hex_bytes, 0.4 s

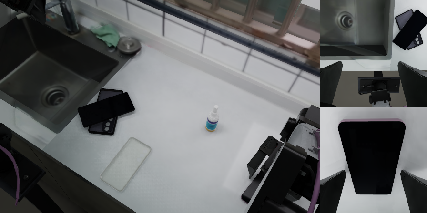R 279 753 280, 7 99 8, 73 0 -68, 86. L -311 454 597, 27 87 41, 84 0 -55, 87. Camera 769, 0 82 57, 100 0 0

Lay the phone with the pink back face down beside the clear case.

8117FB7FA8058108020BE800800800800800800000
